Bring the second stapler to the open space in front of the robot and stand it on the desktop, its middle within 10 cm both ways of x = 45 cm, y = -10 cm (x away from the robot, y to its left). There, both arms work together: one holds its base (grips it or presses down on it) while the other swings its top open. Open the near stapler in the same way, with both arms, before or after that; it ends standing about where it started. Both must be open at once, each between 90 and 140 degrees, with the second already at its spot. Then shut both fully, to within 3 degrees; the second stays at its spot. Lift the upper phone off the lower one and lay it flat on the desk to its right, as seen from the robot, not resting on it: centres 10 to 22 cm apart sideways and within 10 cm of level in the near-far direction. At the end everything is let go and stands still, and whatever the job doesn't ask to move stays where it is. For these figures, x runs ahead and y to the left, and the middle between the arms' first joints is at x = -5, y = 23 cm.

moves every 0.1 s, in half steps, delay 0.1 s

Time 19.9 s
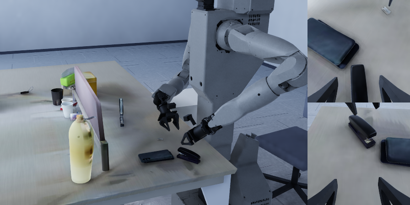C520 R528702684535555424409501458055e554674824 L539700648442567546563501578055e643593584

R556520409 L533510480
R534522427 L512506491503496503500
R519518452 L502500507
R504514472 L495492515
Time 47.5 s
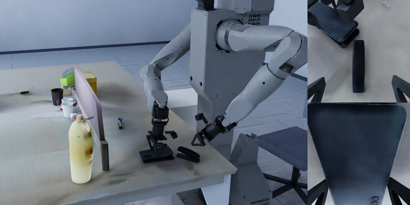C520 R500715647487599497533501405079e497647756 L550696641440567543557500582089e639573581

R497492501
R499496502
R500496500
R500496500
R500496500
R500496500
hold
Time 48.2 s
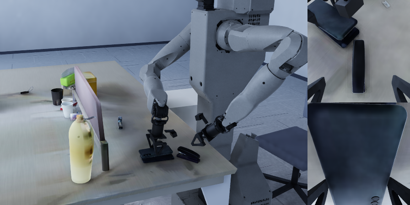C520 R500714648487599497532501405079e497647757 L550696641440567543557500582089e639573581

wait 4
R493498513
R486496527
R468498561
R452500587
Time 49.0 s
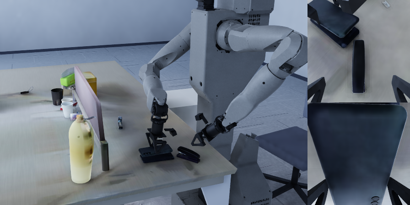C520 R499712650487599496533500405079e495646761 L550696641440567543557500582089e639573581

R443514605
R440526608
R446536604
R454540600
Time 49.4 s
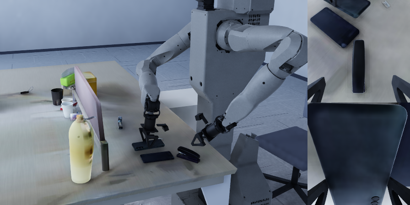C520 R488714669487599496532501405073e491645778 L550696641440567543557500582089e639573581

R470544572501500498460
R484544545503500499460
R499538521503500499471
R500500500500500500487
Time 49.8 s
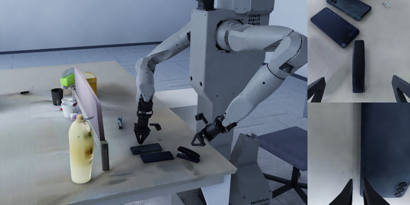C520 R480719681486599496530501405007e489644789 L550696641440567543557500582089e639573581

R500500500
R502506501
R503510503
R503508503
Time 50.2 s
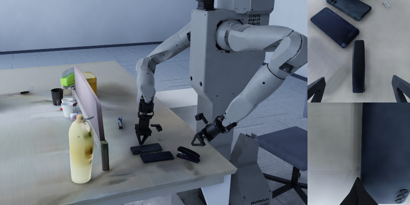C520 R482720681486599496531501405000e490645789 L550696641440567543557500582089e639573581

R504504501501500498540
R503498499500500500540
R504492499500500500540
R504488499500500500530
R505486498500500500495
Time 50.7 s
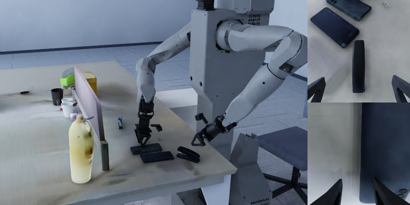C520 R482720681486599496531501405046e490644789 L550696641440567543557500582089e639573581

R503484497500500500486
R504484495501500498473
R506482494501500498485
R515486488500500500514
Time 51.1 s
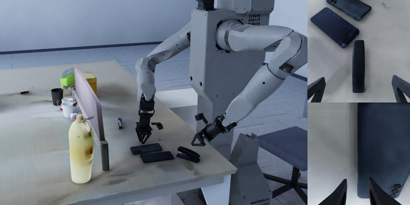C520 R483717680487599496531501405025e490644789 L550696641440567543557500582089e639573581

R524490481500500500522
R530492475501498498534
R532490469501498498524
R531492473501500498533
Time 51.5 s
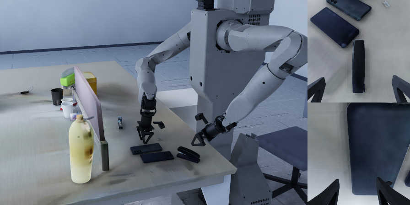C520 R486715678487599497531501405055e490644786 L550696641440567543557500582089e639573581

R528494476501500498522
R521496482501500498519
R515498488500500500509
R508500494500500500505
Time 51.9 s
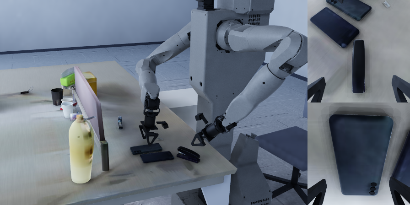C520 R490713673488599497531501405086e490645782 L550696641440567543557500582089e639573581

R504502499
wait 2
R501512498
R499520497
R497530497
R496538499
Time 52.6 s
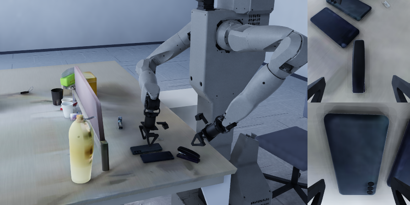C520 R490714672487599496530501405088e490645781 L550696641440567543557500582089e639573581

R497538501
R500532500
R499524497
R499522497
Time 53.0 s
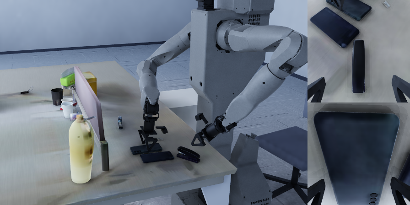C520 R489720672487599497530501405088e492647780 L550696641440567543557500582089e639573581

R498516499
R502514501
R502508501500498500460e510512501
R503504499500498500460e510510501
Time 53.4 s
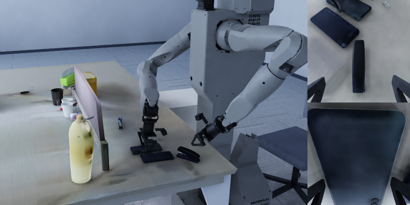C520 R488722672487599497530501405084e492647780 L550696641440567543557500582089e639573581

R508508503501498498460
R504504499501500498460
R502504501501500498460
R502496501
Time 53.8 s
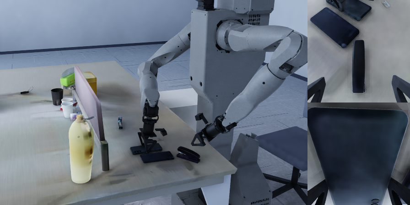C520 R488722672487599497531501405079e493648780 L550696641440567543557500582089e639573581

R502488501
R502480501
R500476500
R502476501
R497478501
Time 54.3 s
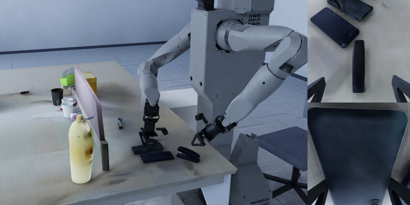C520 R490721672489599498531501405079e493648780 L550696641440567543557500582089e639573581

R492484499
R490488499
R492492499
R494492500
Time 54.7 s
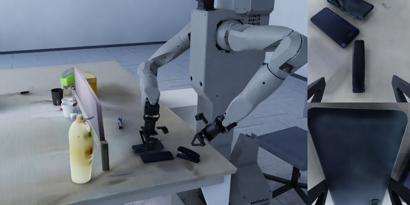C520 R490720672489599497531501405079e493648780 L550696641440567543557500582089e639573581

R494492500
R494494500
R496496499
hold
hold
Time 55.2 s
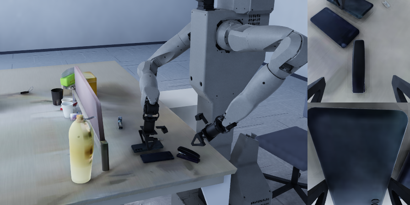C520 R489719672488599497531501405079e493648781 L550696641440567543557500582089e639573581

hold
R498500506
R495502513
R489504530
R484508545
R482514551
R482520551
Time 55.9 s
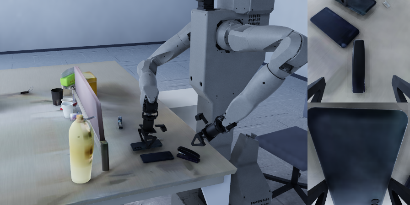C520 R487719678488599497531501405079e492647785 L550696641440567543557500582089e639573581

R491526531
R500528511
R504522499
R510516497
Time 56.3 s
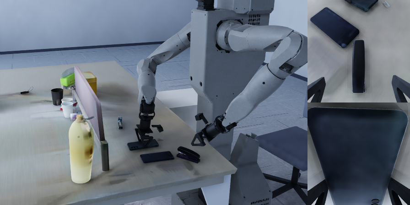C520 R483722683487599498530502405079e492646791 L550696641440567543557500582089e639573581

R510512497500498500514
R506510500500498500512
R504508499500500500511
R506508500
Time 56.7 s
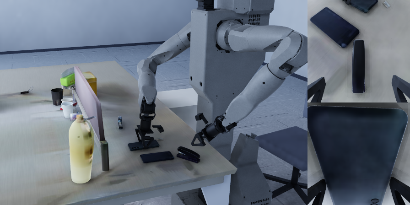C520 R484722682487599497531501405087e492647790 L550696641440567543557500582089e639573581

R506508500
R508508501
R504506501
R500486500
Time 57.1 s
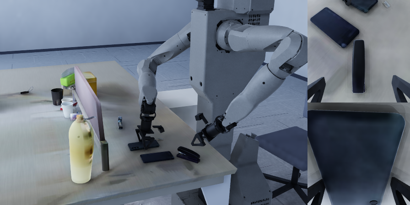C520 R485723682487599497531501405088e492647790 L550696641440567543557500582089e639573581

R500468500
R513432505
R527404508
R528390510
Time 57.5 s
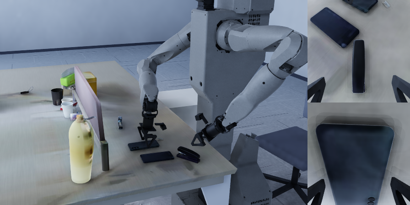C520 R489716683488599498531502405088e491646791 L550696641440567543557500582089e639573581

R533396514
R529428513
R521452507
R509480505e482476504
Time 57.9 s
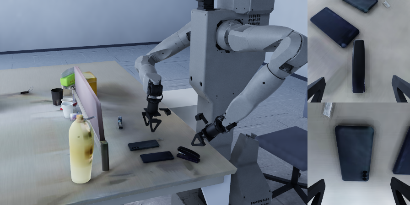C520 R494697684487599496531500405088e488642793 L550696641440567543557500582089e639573581

R498494506e484478503
R492496506
R491492501
R495498502
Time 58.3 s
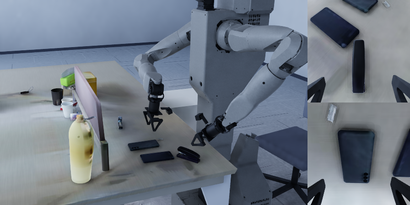C520 R496697685488599498531501405088e486639793 L550696641440567543557500582089e639573581

hold
hold
hold
hold
